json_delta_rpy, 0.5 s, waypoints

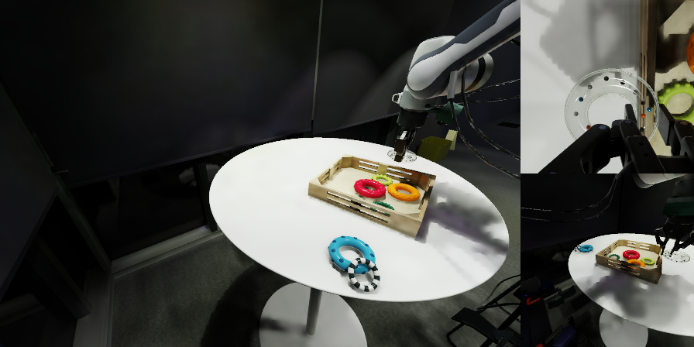R 623 -182 85, 2 0 -100, -26 97 -1, 27. Camera 279 552 403, 77 -42 -48, -49 -87 -4

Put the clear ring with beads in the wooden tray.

{"arm": {"position": {"x": 66.9, "y": 130.6, "z": -1.2}, "rotation": {"roll": 0.0, "pitch": 0.7, "yaw": -0.1}, "grip": 0.00}}
